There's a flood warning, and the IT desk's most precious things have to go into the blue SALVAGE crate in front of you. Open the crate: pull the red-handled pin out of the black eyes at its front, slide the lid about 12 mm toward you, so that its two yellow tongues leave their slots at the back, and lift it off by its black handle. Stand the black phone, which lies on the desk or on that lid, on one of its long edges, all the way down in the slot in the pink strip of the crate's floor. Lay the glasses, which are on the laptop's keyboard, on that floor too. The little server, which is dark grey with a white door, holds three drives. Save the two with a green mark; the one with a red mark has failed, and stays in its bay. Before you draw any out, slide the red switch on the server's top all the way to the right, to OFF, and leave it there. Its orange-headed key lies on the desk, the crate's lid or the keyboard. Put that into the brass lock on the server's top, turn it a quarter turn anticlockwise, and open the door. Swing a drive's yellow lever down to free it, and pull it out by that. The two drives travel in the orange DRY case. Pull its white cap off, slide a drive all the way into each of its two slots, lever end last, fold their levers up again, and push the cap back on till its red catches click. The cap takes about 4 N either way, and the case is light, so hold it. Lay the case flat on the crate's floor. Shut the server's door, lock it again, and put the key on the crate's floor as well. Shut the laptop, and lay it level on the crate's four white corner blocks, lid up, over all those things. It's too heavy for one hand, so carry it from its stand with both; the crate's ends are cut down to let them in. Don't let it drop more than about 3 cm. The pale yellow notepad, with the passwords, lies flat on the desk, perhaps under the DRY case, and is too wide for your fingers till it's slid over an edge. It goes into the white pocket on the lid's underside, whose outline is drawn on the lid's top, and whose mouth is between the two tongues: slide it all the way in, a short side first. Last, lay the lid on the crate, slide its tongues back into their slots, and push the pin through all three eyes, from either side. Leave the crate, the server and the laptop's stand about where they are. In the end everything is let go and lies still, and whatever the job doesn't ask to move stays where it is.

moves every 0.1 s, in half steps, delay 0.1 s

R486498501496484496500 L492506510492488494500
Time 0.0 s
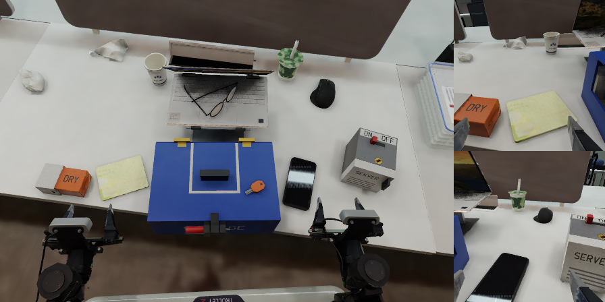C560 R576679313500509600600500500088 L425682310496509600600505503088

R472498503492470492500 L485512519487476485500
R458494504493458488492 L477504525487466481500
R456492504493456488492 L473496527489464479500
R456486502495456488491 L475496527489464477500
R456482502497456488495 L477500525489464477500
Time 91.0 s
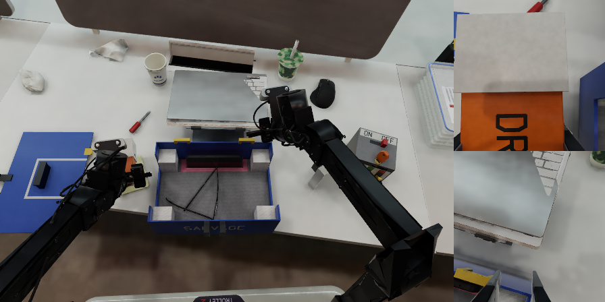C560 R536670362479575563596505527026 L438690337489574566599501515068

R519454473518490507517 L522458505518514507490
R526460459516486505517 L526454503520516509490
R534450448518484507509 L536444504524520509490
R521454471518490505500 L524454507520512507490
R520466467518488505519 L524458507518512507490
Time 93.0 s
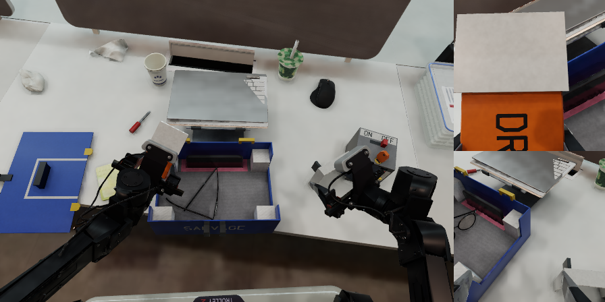C560 R562660321449553568581503558074 L467671338520541589588533466068

R500486506508498498500 L575462515538534510490
R498486504508498498500 L575464513538534510490
R498486504508498498500 L575464513538534510490
R500490504 L575464513540534510490
R500494502 L576466511540534510490
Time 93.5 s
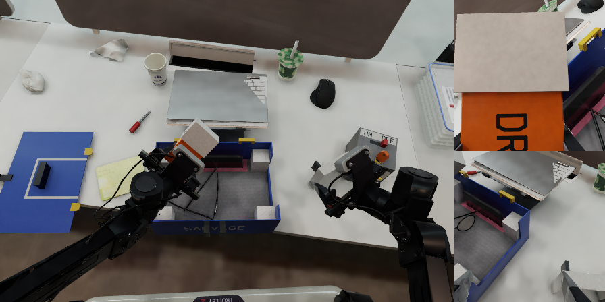C560 R562659321449551569581501559074 L483670341539526588572551453068

R500496502 L576466509540534510490
L576464507542534508490
L576460507542534508490
L576458505544534508490
L576458503542534508490
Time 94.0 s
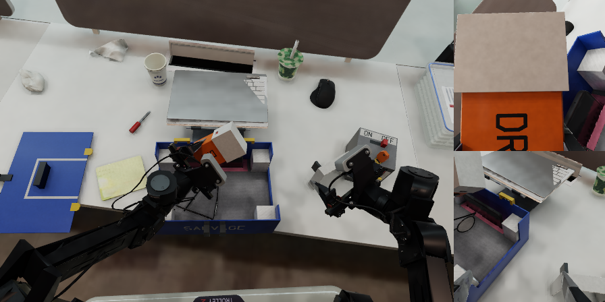C560 R562659321449551569581500559074 L499672344559513580552569450068

L574460501542534510490
L572460499542532510490
L570460497542532510490
L568460495542534510490
L566458493542534510490
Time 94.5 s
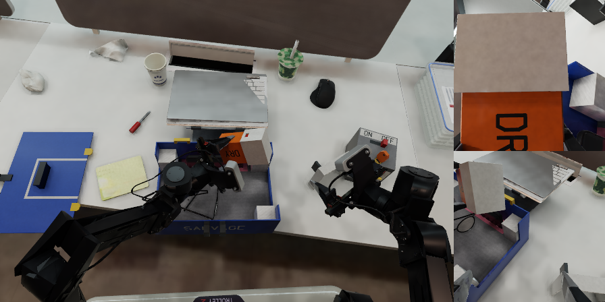C560 R562659321449551569581500559074 L515671346576504565531585458068

L566460491540534510490
L566460491540534510490
L567464489538534510490
L565468487536534510490
L563470485534536510490
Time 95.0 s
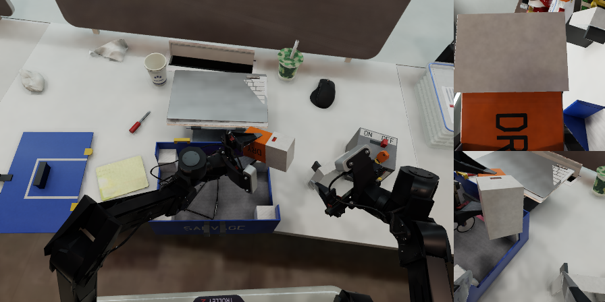C560 R562659321449551569581500559074 L531668346590499543513596475068

L559470485532536509490
L551472484528532507490
L541476486522526503490
L525478487516516501490
L519478489512514499490
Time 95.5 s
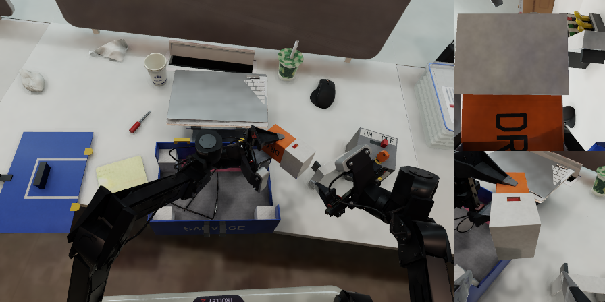C560 R562659321449551569581500559074 L542666345598501522502599490068

L520474491512516499490
L520476491512516499490
L519478489512514499490
L519478489512514499490
L519476489512514499490
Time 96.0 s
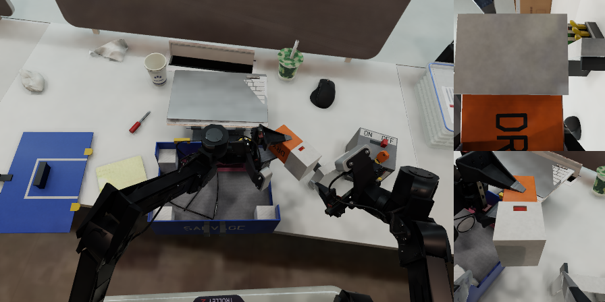C560 R562659321449551569581500559074 L546666344599502514499600495068

L516476491510514498490
L510478490508510496490
L504480492506506496490
L502478492506504496490
L502476492506504496490
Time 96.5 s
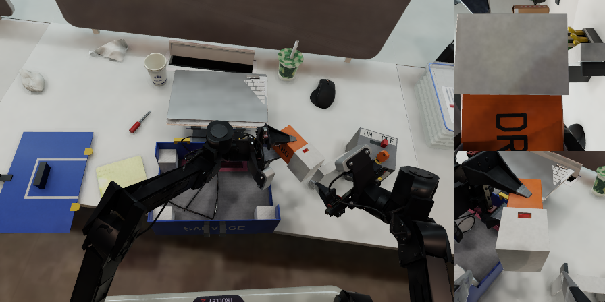C560 R562659321449551569581500559074 L549667344600502508498600498068

L502476492504504496490
L502474492504504494490
L500478494504504496490
L500482496
L498488498
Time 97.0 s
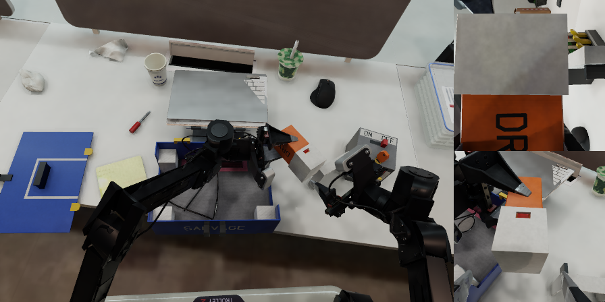C560 R562659321449551569581500559074 L549665343600501506499600499068

L498492500
L498494500
hold
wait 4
R489512516500502502500
R481520527502502504500
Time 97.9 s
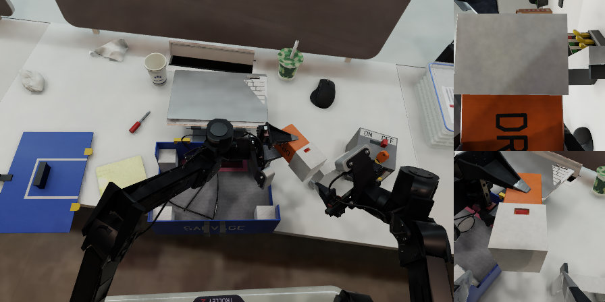C560 R562659322449550570581500559074 L549664343600501506499600500068

R480524533500504504500
R491514522500506502500
R493512518500506502500
R491514518
R491516518
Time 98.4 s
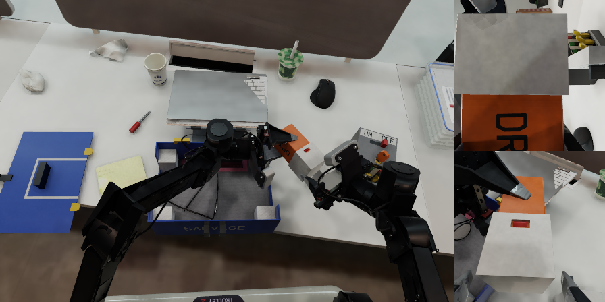C560 R558662327448549570581501558074 L549664343600501506499600500068

R495514516500504502500
R495512514
R495512512
R495510512500504502500
R495512512
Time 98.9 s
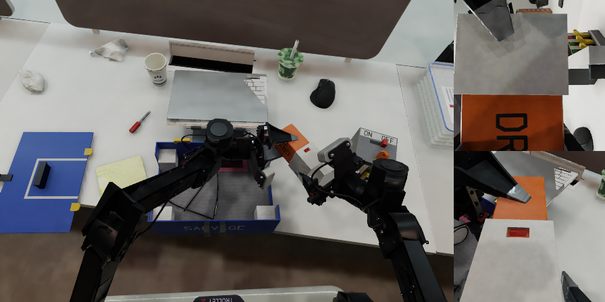C560 R556664330448548571581502558074 L549664343600501506499600500068

R498508508
R502506504
R502504500500504500460
R502504500500502500460
R502504500498502500460
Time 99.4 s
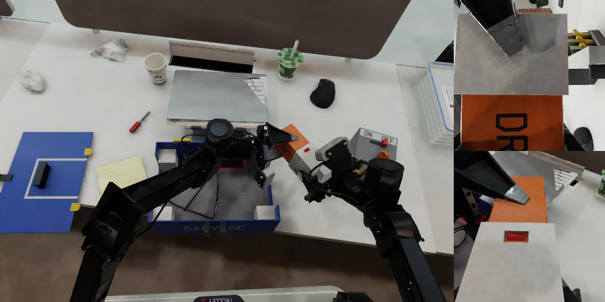C560 R555665331449547572582502557056 L549664343600501506499600500068

R502504500498502500460
R502504500500502500460
R502502500500502500460
hold
hold
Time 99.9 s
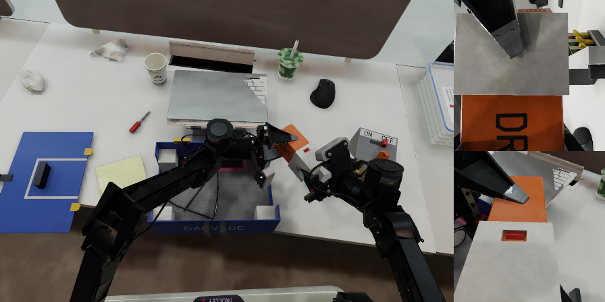C560 R555665331449547572582502557051 L549664343600501506499600500068

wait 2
R504502494
R508502490
R517504473
R526506459 L498500504
R532506451 L498500508
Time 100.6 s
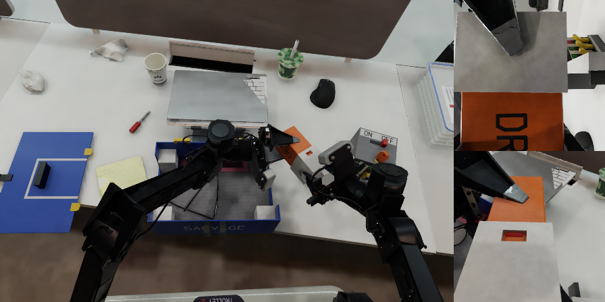C560 R557665328449546572582503557051 L550664340600501503499600500068

R536508450 L491500518500492500490
R547514468496508498490 L496500506
R555520486496512500490 L507502488
R566524497496518500490 L509506484
R566524499496520502490 L504506492
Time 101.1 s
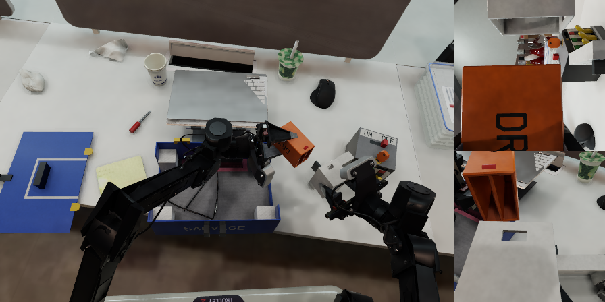C560 R570669321458550576588503547051 L549663344600500508500600501068

R564520501498520502490 L502504498
R564520501498520500490
R566518503500520500490
R568520505502520498490
R568520505502520498490
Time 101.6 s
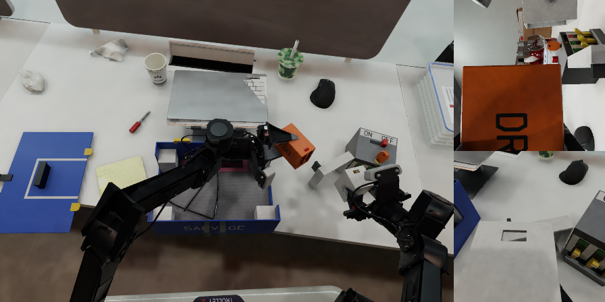C560 R588676321474554580596505527051 L549663343600500507500600500068

R568520505502520498490
R570522505502522496490
R572524503502522496490
R572526505504522496490
R570528505506522496490
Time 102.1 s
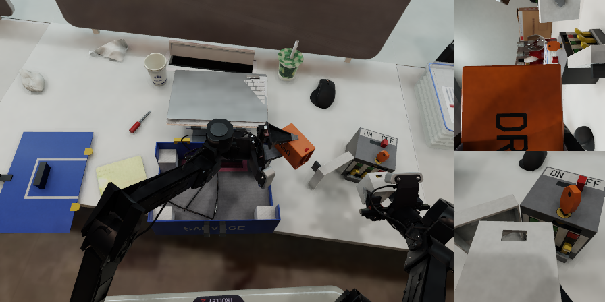C560 R604683321491555583600504508051 L549663343600500507500600500068

R570526507506522494490
R570524511506524494490
R571524515506524494490
R571524517508526496490
R573522521508526496490
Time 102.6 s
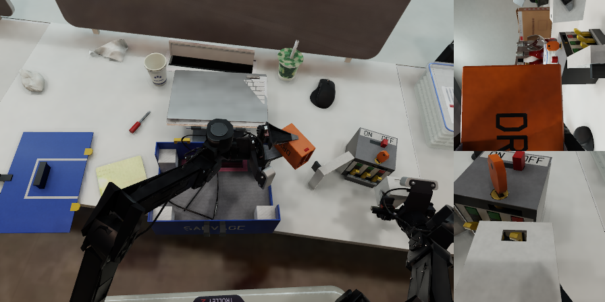C560 R621692322509555583599502487051 L549663343600500507500600500068

R573520525508526496490
R573518525506526494490
R565526523506524494490
R559532523508520494490
R535540516508512496490
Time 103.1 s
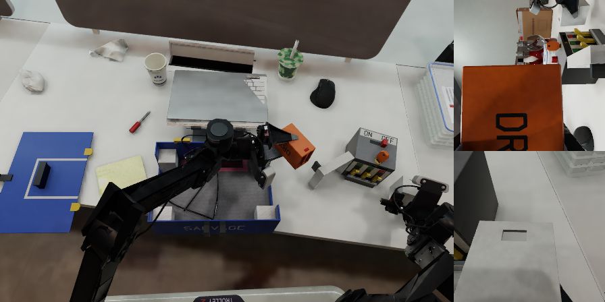C560 R636702326527554580594501467051 L549663343600500507500600500068

R516542511506504496490
R506522506504500496490
R502504504
R498504498
R498504498
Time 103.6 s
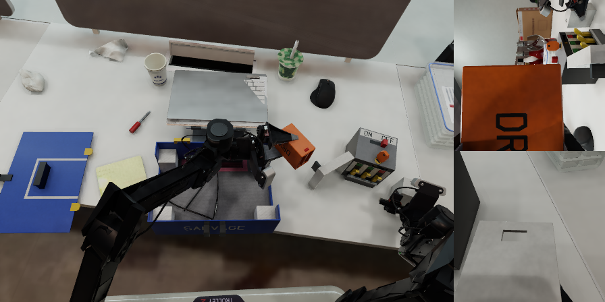C560 R640708328532550580593500463051 L549663343600500507500600500068

R498504498500500500520
R498504498500500500520
R498502500500498500517
hold
R500496502
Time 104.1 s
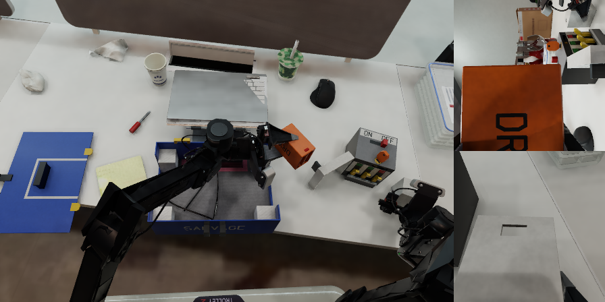C560 R639709327532551580593500463070 L549663343600500507500600500068

R500498502
R498498504
R491482478
R482468453
R482474455
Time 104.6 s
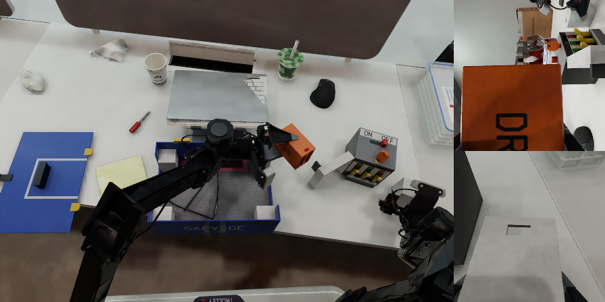C560 R638706325531550581593500464070 L549663343600500507500600500068

R476482453
R475476443
R478480453
R460486490490502508478
R441486517481504511478
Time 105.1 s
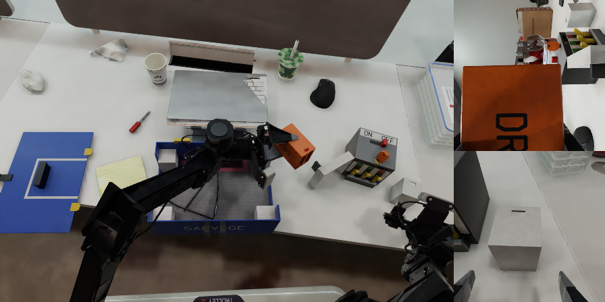C560 R634699315532550581593500463065 L549663343600500507500600500068

R437478529477508513488
R465492512484510509500
R467496515484508509465
R461490528482504507465
R452480540484500507478
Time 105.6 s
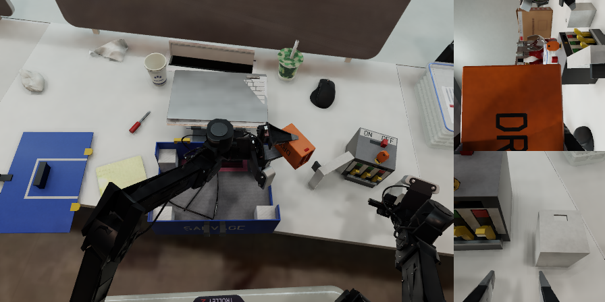C560 R622694322530561573593500463027 L549663343600500507500600500068

R471492523486504505500
R477504517488504505486
R479504519492500504486
R479502523494498504500
R485500519
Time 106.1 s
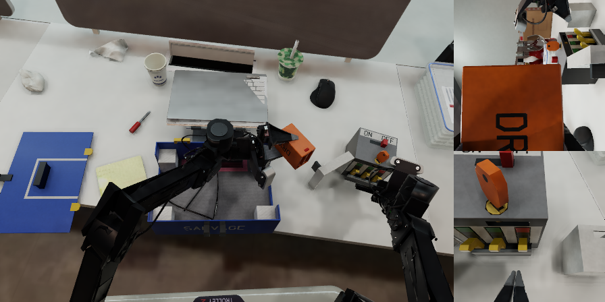C560 R614692329526568569594500465000 L549663343600500507500600500068

R489500514494500502500
R492500510
R492502510
R492502510496502502500
R494500510
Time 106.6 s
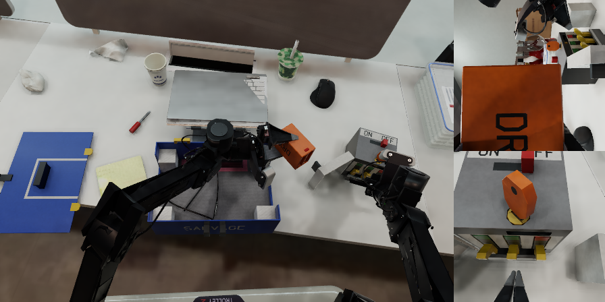C560 R611692333523570567594501467000 L549663343600500507500600500068

R496500508496500500500
hold
hold
hold
hold
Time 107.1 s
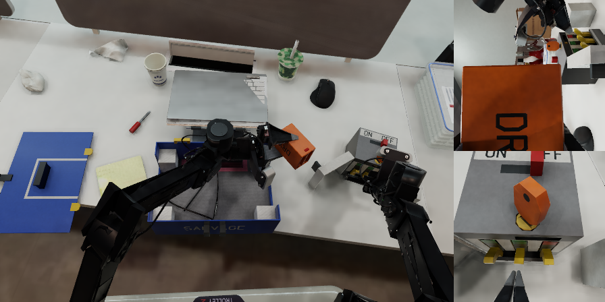C560 R610692335522571567595501467000 L549663343600500507500600500068

hold
hold
hold
hold
R503500512
R507502524
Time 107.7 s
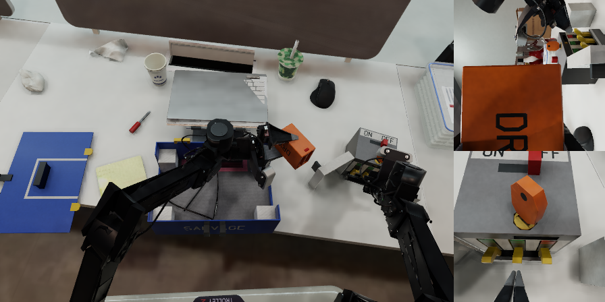C560 R610692335523572566594500467000 L549663343600500507500600500068

R509502530498500502500
R508500534
R505500520
R502502508
R502506502
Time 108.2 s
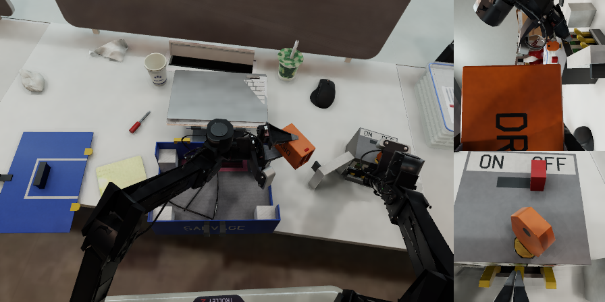C560 R611693340522573565594500467000 L549663343600500507500600500068

R502512502
R500518502
R500522502
R498520494510502496500
R497518488518502493500
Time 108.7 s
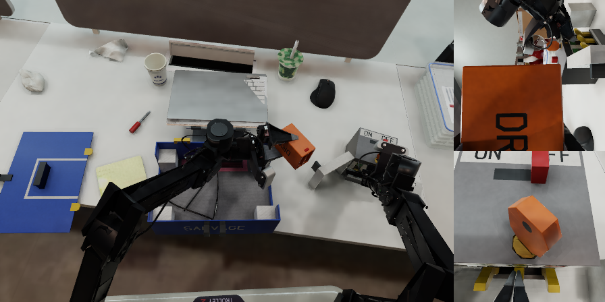C560 R611697340523573565594500467000 L549663343600500507500600500068

R495512484524502493500
R495506486524500493500
R495508488522500493500
R494510490520500493500
R496516492518500495500
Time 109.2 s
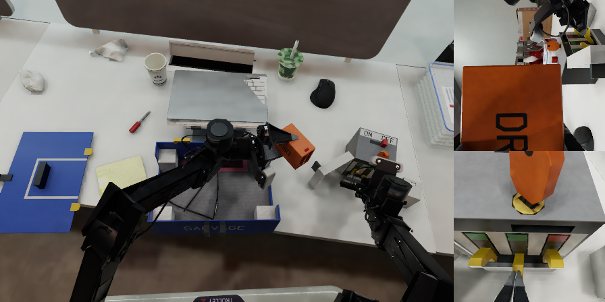C560 R610702336527561575594500467000 L549663343600500507500600500068

R498516494516500495500
R498518498512500497500
R498520498510500496500
R500512500508500498500
R500510498
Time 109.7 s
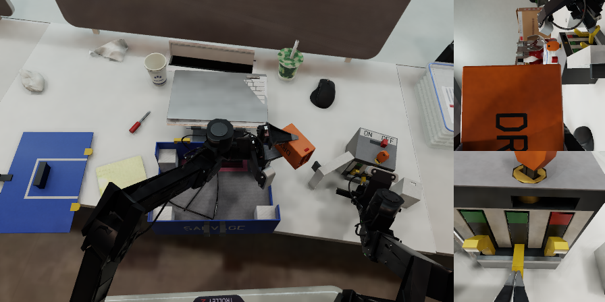C560 R609705335529552581594500467000 L549663343600500507500600500068

R498502494494500504514
R496494492488500505509
R496496492490500504525
R498500496496500502518
R498504496498500502511
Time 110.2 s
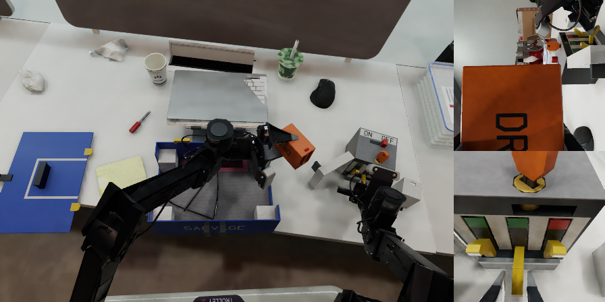C560 R609704335528555579594500467022 L549663343600500507500600500068

hold
hold
hold
R502516504496500502500
R502530508492500504500
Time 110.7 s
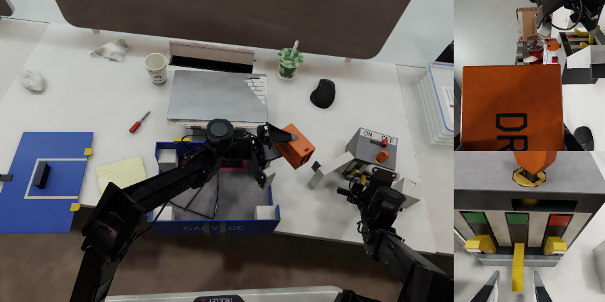C560 R609705335528556578594500467027 L549663343600500507500600500068

R502526508492500504500
R502508506
hold
R500502500500500500473
R500502498500500500473
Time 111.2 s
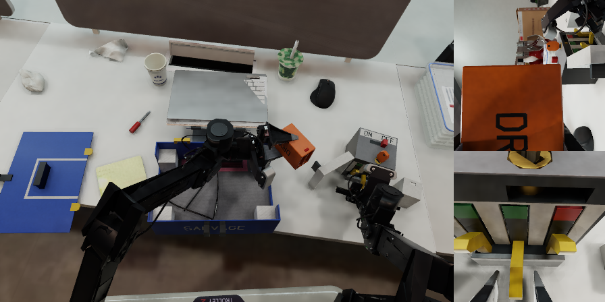C560 R610708336527559576594500466021 L549663343600500507500600500068

R500502500500500500486
R500500500500500500492
R500500500500500500492
R500500500500500500492
R496502490
R493502482
R491502478
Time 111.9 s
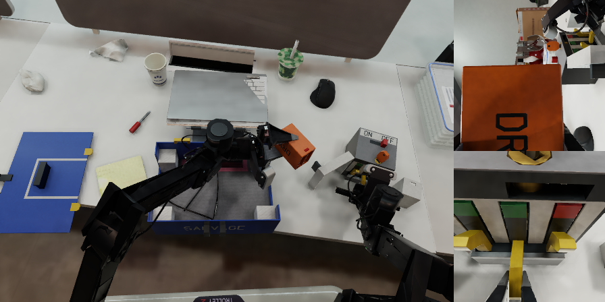C560 R609708335527559576594500466009 L549663343600500507500600500068

R495502486
R495502488
R495502486
R493502484
R495502484
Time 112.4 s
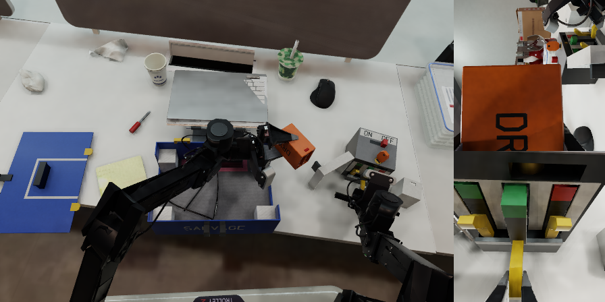C560 R608708331527559576594500466009 L549663343600500507500600500068

R495502486
R496502492
R498502496
hold
hold
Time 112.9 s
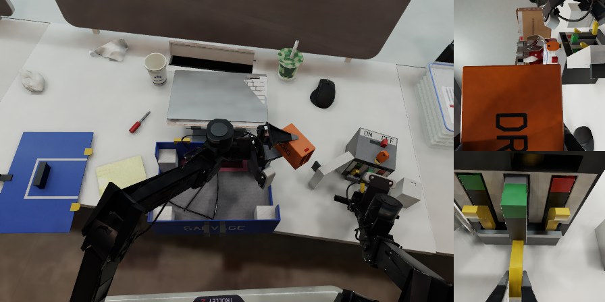C560 R607708330527559576594500466009 L549663343600500507500600500068

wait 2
R491504478
R484506457
R480506447
R480506445
R482504449
R484504457
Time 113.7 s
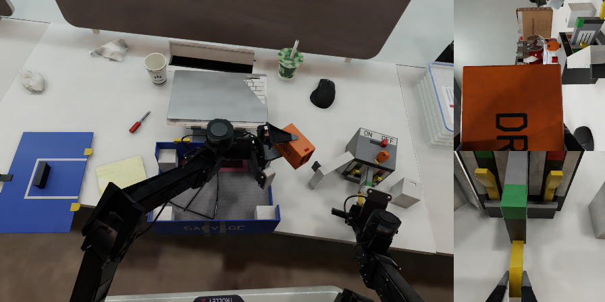C560 R604709319527559576594500466009 L549663343600500507500600500068

R488502465
R493504480
R493502484
R493498484
R495500484
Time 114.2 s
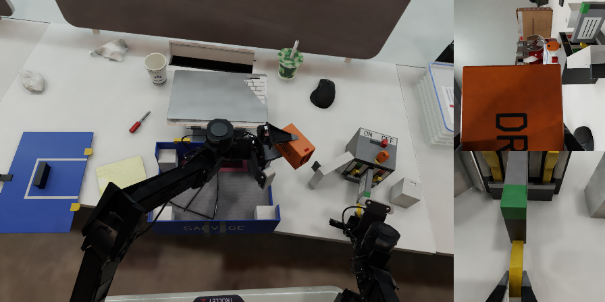C560 R601709313527559576594500466009 L549663343600500507500600500068

R495502486
R495500486
R495498486
R495498488
R498498494
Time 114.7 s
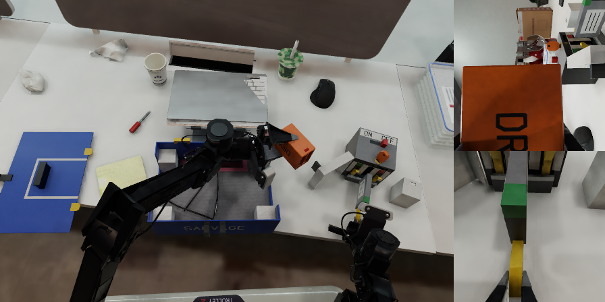C560 R600709309527559576594500466009 L549663343600500507500600500068

hold
R502494502
R500494504
R500494504
R502494504
